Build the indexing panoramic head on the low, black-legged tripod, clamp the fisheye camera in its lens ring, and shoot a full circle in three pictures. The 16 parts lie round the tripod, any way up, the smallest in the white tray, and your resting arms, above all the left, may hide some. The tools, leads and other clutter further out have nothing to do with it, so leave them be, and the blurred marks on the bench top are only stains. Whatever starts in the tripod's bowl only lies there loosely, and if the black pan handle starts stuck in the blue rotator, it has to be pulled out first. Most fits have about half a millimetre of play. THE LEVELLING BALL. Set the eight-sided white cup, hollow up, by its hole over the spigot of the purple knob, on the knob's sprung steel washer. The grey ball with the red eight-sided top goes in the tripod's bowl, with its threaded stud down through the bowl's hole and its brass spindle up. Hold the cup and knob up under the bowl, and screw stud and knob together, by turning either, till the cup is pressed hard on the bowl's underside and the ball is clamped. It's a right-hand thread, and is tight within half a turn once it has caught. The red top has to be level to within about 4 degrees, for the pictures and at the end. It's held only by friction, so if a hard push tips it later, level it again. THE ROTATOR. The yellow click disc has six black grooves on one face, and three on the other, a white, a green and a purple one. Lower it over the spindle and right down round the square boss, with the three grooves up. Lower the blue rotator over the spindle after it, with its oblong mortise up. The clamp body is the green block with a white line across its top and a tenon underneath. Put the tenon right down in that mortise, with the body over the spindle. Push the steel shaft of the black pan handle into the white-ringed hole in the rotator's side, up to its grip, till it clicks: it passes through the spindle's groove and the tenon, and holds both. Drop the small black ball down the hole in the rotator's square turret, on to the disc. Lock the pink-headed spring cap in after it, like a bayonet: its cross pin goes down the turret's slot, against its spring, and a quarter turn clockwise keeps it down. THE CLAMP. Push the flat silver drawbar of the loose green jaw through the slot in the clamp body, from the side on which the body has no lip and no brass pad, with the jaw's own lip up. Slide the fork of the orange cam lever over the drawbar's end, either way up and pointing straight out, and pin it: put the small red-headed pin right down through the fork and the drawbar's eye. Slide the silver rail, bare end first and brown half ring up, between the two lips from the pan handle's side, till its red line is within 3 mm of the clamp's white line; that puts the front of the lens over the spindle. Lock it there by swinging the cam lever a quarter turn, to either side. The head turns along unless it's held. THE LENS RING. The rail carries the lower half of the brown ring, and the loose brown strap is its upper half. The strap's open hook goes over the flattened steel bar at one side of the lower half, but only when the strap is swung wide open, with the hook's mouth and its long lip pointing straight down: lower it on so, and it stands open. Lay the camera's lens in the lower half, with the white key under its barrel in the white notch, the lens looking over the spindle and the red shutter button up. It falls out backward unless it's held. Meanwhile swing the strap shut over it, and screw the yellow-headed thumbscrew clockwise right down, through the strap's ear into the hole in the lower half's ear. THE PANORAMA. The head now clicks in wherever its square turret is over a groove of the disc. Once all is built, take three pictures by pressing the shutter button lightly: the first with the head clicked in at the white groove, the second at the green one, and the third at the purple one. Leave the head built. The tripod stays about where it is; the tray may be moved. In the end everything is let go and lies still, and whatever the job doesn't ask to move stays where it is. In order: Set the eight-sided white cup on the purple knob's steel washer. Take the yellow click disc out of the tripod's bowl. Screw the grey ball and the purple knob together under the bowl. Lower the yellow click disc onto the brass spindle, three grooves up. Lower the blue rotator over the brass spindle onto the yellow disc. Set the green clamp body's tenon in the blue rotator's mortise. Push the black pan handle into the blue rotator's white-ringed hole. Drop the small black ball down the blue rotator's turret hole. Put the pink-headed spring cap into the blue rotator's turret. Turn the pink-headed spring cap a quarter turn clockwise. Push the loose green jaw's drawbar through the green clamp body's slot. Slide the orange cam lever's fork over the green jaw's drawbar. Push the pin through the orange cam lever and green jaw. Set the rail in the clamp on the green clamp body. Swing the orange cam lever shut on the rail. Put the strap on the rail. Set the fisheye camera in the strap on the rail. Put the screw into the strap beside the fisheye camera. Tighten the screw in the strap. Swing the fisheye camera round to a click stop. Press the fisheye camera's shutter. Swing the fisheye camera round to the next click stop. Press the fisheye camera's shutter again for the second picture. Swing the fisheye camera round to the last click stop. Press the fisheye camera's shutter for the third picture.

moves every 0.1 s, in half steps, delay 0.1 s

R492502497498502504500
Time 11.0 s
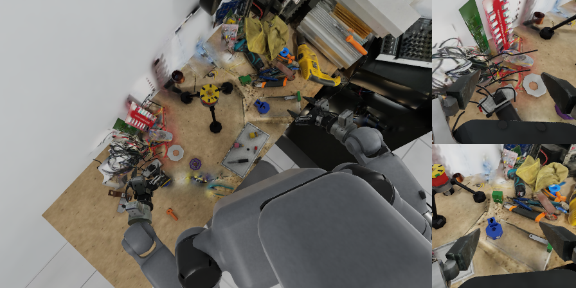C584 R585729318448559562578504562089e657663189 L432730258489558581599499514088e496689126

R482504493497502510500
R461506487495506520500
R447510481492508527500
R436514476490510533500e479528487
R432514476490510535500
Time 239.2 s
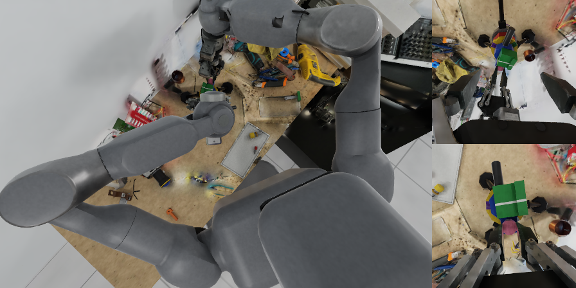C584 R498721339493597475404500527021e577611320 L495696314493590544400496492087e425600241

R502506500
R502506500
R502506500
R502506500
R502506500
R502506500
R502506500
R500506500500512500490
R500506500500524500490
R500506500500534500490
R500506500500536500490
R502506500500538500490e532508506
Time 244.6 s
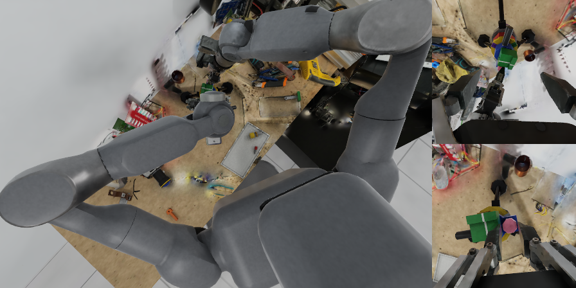C584 R497717339472596502524504597027e586590311 L495696314493590544400496492087e425600241

R489448517501524516540
R485448519501528520533e524468474
R479446519501530522514e520466473
R487450521503530520505
R485450519501530520500
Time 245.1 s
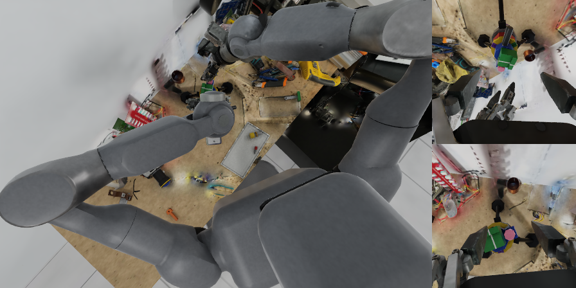C584 R492704344458590512547510588069e591582305 L495696314493590544400496492087e425600241

R485450517501530522500
R479448517501530522500
R481450513499530522500
R479448513501528522500e547516507
R481448515501528522500e553528515
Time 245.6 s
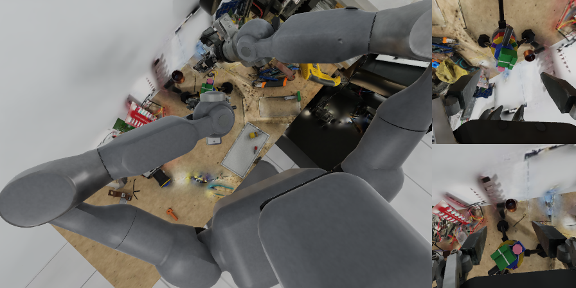C584 R488694348448582525566519573070e598581303 L495696314493590544400496492087e425600241

R477448510498530524500
R480454507497530522500
R485458509499528520500e538542524
R500472504495528518500e550558531
R512492493487530519500
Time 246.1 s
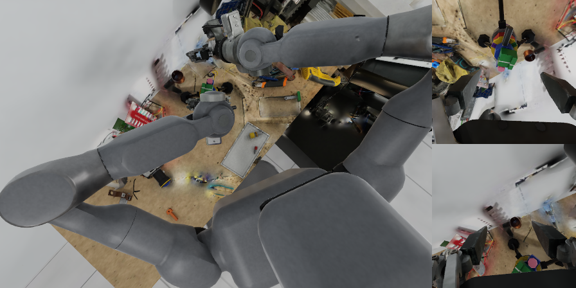C584 R485683352443572541579532553070e608588306 L495696314493590544400496492087e425600241

R531512486483530513500
R543524483479528509500e566604534
R549530481477528512500e568612530
R549528481477530512500
R545528481479528509500
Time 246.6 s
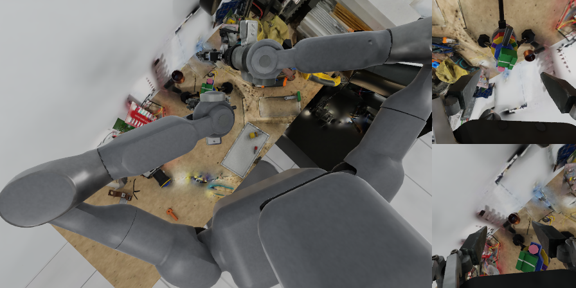C584 R495687350448573545585546524070e621608313 L495696314493590544400496492087e425600241

R537522486483522509500
R529518488486518507500
R518508493492510505500
R512506493494508504500
R516506497494510504500e518548501
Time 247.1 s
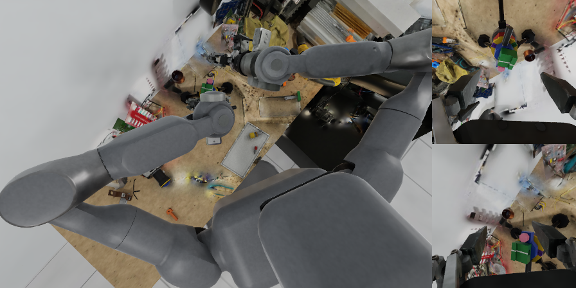C584 R503692347452575544585553503070e629622314 L495696314493590544400496492087e425600241

R518510497494510502500e516554501
R512508495492508505500
R510504495494506502500
R512502499496506502500
R512504499496506502500e510546499
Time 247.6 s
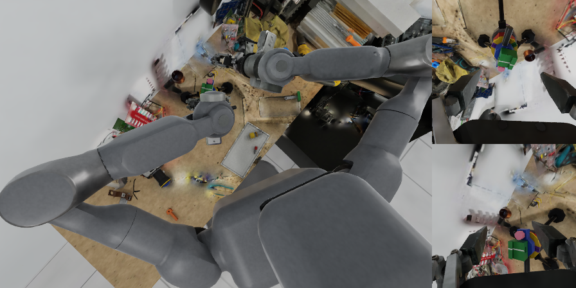C584 R506694346453577544584554495070e632630314 L495696314493590544400496492087e425600241

R512504499496506502500e510556499
R504504496496504504500
hold
hold
R500496504
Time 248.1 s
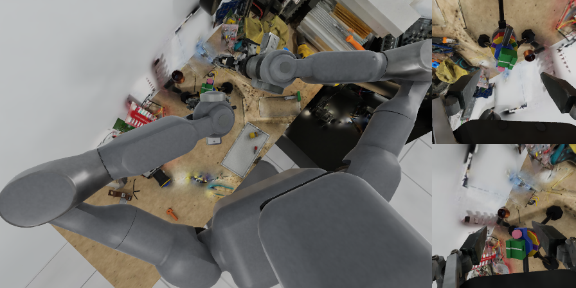C584 R508695346454577543583555492070e634636313 L495696314493590544400496492087e425600241

R500496504
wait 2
R522510497492512503500
R544524491482526507500
R559536484478530507500e538550475
R561538482478528507500e542560469
R561542480479524509500
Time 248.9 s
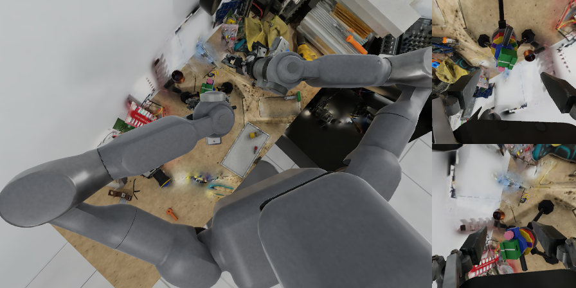C584 R516699344457580543578557472070e639641309 L495696314493590544400496492087e425600241

R563542482480522507500
R557536486484518505500
R555538482484516507500e543558449
R559542482482516507500
R565548480480516507500
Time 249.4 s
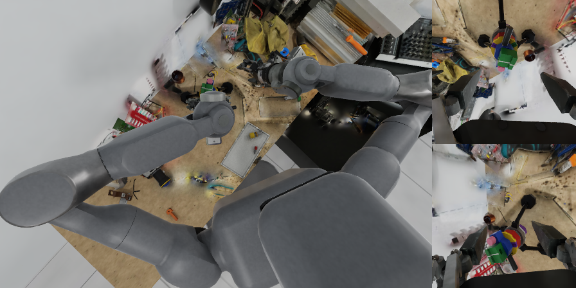C584 R532709340458583537566556449070e652654296 L495696314493590544400496492087e425600241

R565546482480516507500
R565546480480518507500
R565548480482518505500
R567548480482518505500
R567546482482518505500e522558414
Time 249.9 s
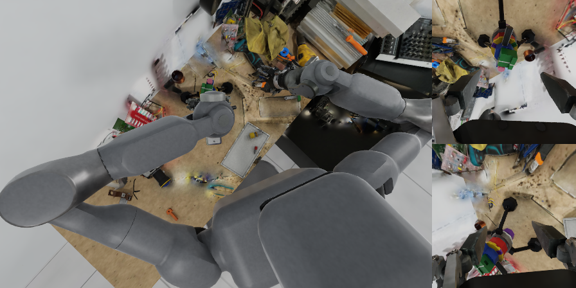C584 R547719336458585531554551433070e661667279 L495696314493590544400496492087e425600241

R565546482480518507500e516558413
R565546488480518505500
R568546493482518499500
R568544495484518497500e498540446
R566542500484518497500e489552455
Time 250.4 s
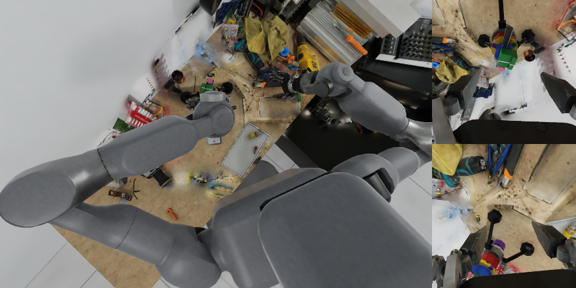C584 R563729334461589524543541419070e664675263 L495696314493590544400496492087e425600241

R562542504484518495500
R565540510484518493500
R565540508483518491500e493518486
R567540510483518491500e491520489
R561538508484518495500
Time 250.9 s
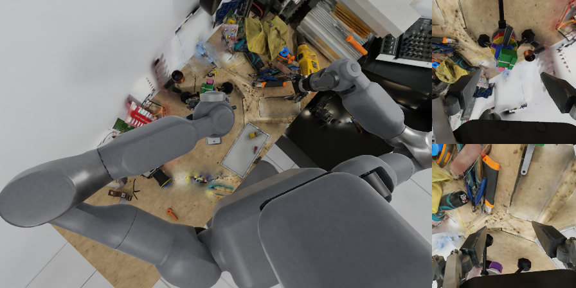C584 R579740335470594516532526409070e663681258 L495696314493590544400496492087e425600241

R565538512486518493500
R567540508483518491500
R567540508483518491500
R565542508483516491500
R561538506485516491500
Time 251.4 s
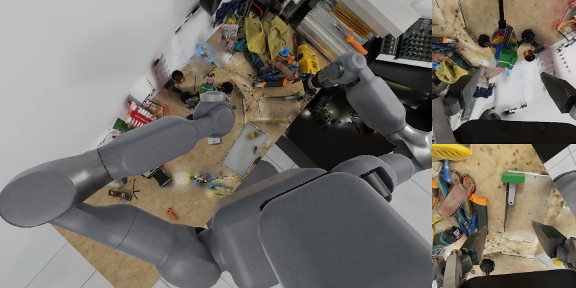C584 R595749337478597507519512403070e663681258 L495696314493590544400496492087e425600241

R553532507487514493500e495504508
R538524505490510495500e494506506
R524522504492508497500
R520522503494506498500
R518520501494504498500
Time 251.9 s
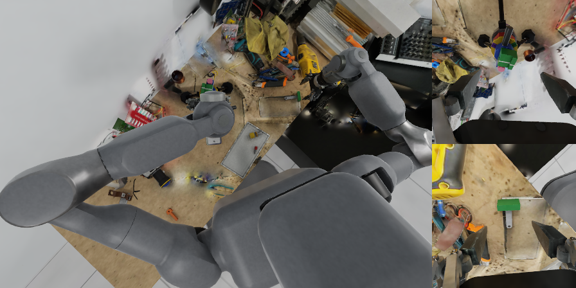C584 R604755338483599501511503401070e663681260 L495696314493590544400496492087e425600241

R514516501496504498500
R510514499496504498500
R508512499
R506510500
R504510500498502500500
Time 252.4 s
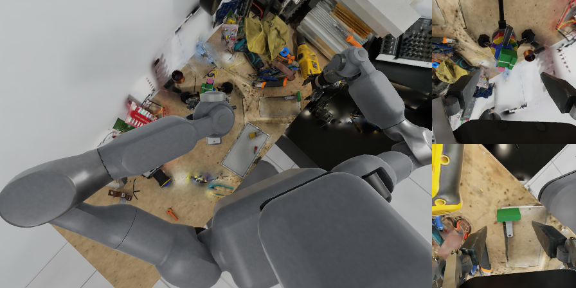C584 R607758339484599499509501400070e662681260 L495696314493590544400496492087e425600241

R502512500
R500514500
R498508500
R498504500
hold
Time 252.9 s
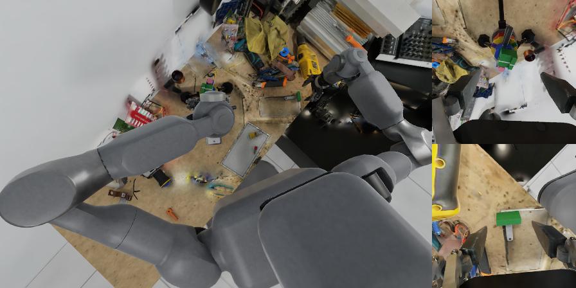C584 R608760338484599499508500400070e662682260 L495696314493590544400496492087e425600241

hold
R498510500
R496516498
R494528496
R494530498500502502500
R494530496
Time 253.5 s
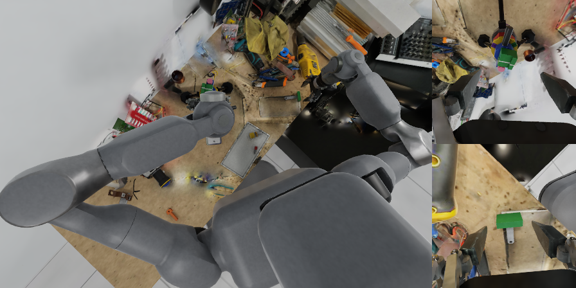C584 R607764339484599499507500400070e661683260 L495696314493590544400496492087e425600241

R498518496
R498516496
R498514498
R496516498
R496514500e490516499
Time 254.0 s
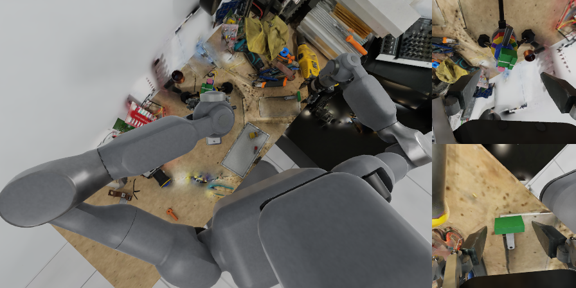C584 R607768338484599499507500400070e660686259 L495696314493590544400496492087e425600241

R496514500e490516497
R494512498
R498510500
R498506498
hold
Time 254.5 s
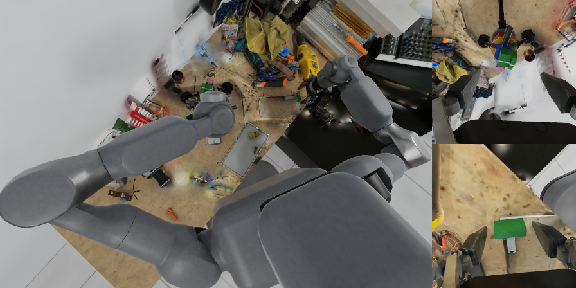C584 R606771338484599499507500400070e659688259 L495696314493590544400496492087e425600241

hold
hold
R498500500500500500460
R498500500500500500460
R498500500500500500460
R498500500500500500460
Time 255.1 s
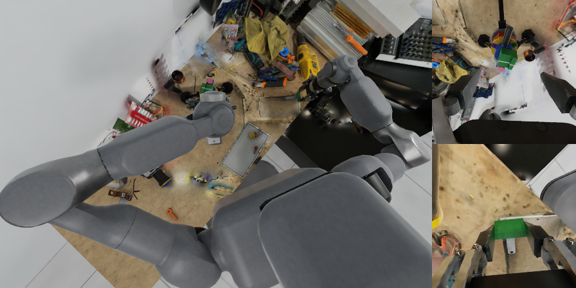C584 R606771338484599499507500400046e658688258 L495696314493590544400496492087e425600241

R498500500500500500460
R500500500500500500460
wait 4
R500494500
R500488500
R500476500
R502468500
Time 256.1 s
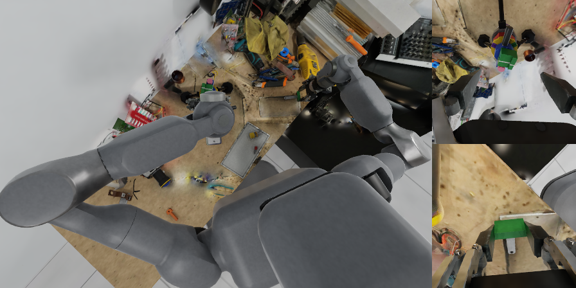C584 R606770338484599499507500400046e659688259 L495696314493590544400496492087e425600241

R502470502
R504478502
R504488500
R502494500
hold
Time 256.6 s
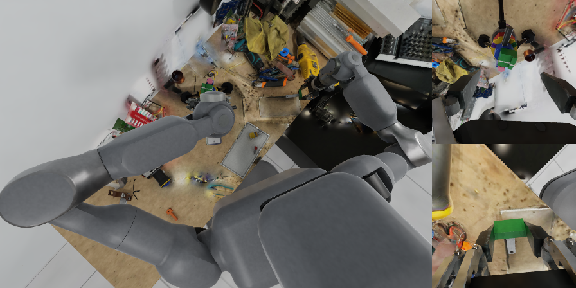C584 R606765338484599499507501400046e660686258 L495696314493590544400496492087e425600241

hold
R504500500508502501490
R506500502518502503490
R506504498522502503490
R506504496520502503490
R504504494512502501490
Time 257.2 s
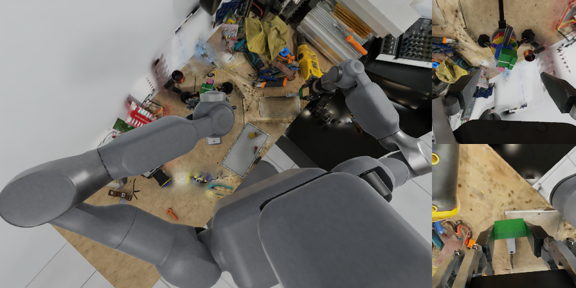C584 R607765339482597514505515401046e661687251 L495696314493590544400496492087e425600241

R504502494e495512480
Re494510494
hold
hold
hold
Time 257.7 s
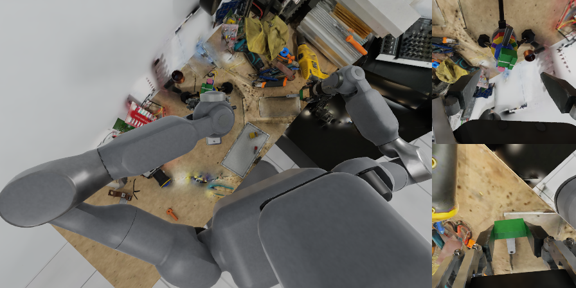C584 R607765339482597516505517401046e661688246 L495696314493590544400496492087e425600241

L502492494
L501484486
L502462472
L503448462
L507440457
L507440457
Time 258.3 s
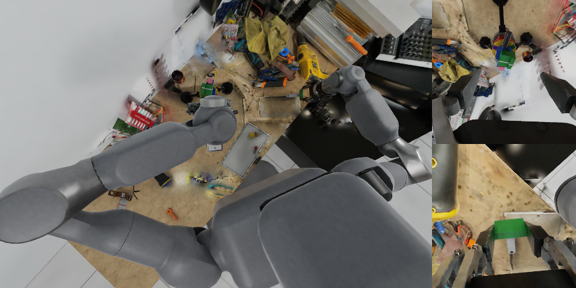C584 R607765339482597516505517402046e661688246 L496687306493590543400496492087e424596235

L504454470
L503466480
L501484490e507476480
L500492498e507480487
hold
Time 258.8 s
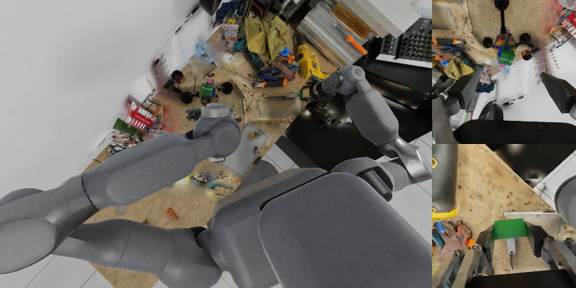C584 R607765339482597516505517402046e661688246 L497680301493590544400496492087e424592229

hold
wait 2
R497492490
R497482478
R493464450
R489452431
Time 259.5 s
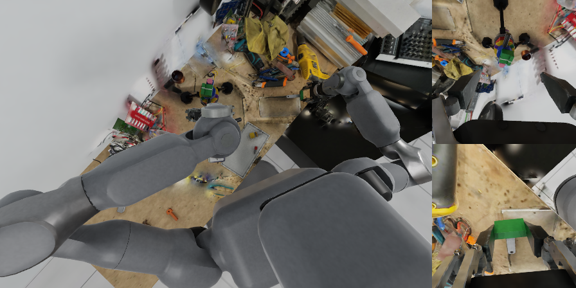C584 R606761335482597516504517402046e662687242 L497680301493590544400496492087e424591229

R484442417
R484436411
R484438413
R487442421
R490458441e513466459
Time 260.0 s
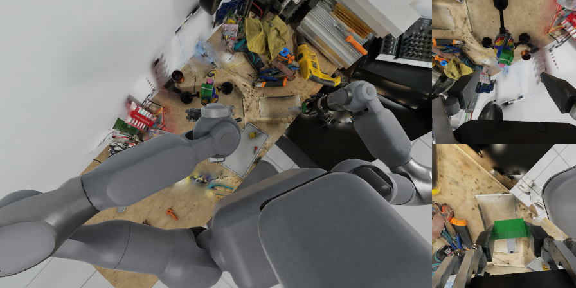C584 R603748316482597516505517401046e664683229 L497680301493590544400496492087e424591229

R493470460e514464475
R501488480
R502496494
hold
hold
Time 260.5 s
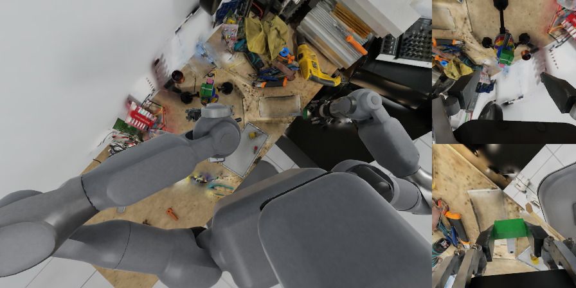C584 R601742310482597516505517402046e666678224 L497680301493590544400496492087e424591229

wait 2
R504502500e502498504
R510504505502498494490e505494508
R521504515505496488490e509490515
R526506522507492484490e512484523
R534506530511490477490e514478529
R541504537512488471490e516472535
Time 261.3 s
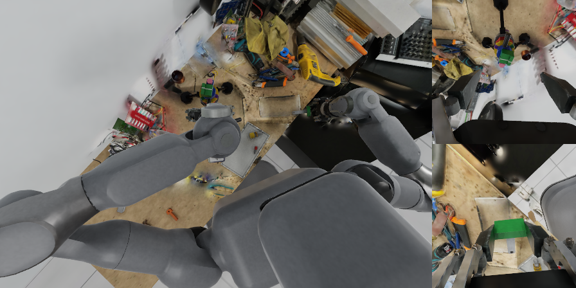C584 R608743315493598521511522403046e668675228 L497680301493590544400496492087e424591229

R543498545516484469490e519466541
R544490555520480467490e519462545
R544482561522478462490e517456551
R541474569523474458490e516452561
R531464578525470456490e514450565
